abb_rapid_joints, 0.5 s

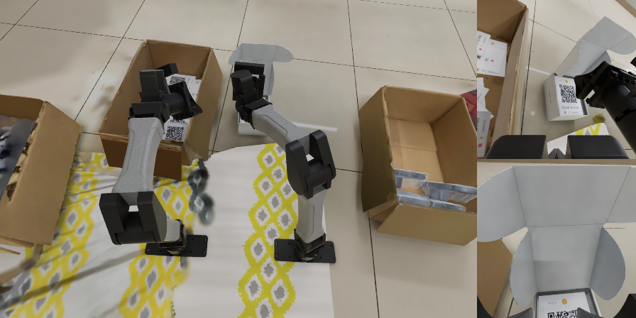R joints 30 114 90 -1 33 13, 526 -6 174, 93 -9 -36, -9 -100 1, 54. L joints 6 79 74 -33 30 -16, 370 152 242, 73 -43 -53, -13 -85 51, 0. Camera -147 22 878, 48 0 -88, 4 -100 2
T_ROB_R: MoveAbsJ [29.7,113.5,89.6,-1.0,32.5,13.5], vmax, fine, tool0;
T_ROB_R: g_MoveTo 54.0;
T_ROB_L: MoveAbsJ [5.6,78.9,73.7,-32.8,29.8,-15.8], vmax, fine, tool0;
T_ROB_L: g_MoveTo 0.0;

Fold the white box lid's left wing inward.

T_ROB_R: MoveAbsJ [29.7,113.6,89.7,-1.6,32.5,13.5], vmax, fine, tool0;
T_ROB_R: g_MoveTo 55.4;
T_ROB_L: MoveAbsJ [5.7,79.1,73.9,-32.9,29.7,-15.9], vmax, fine, tool0;
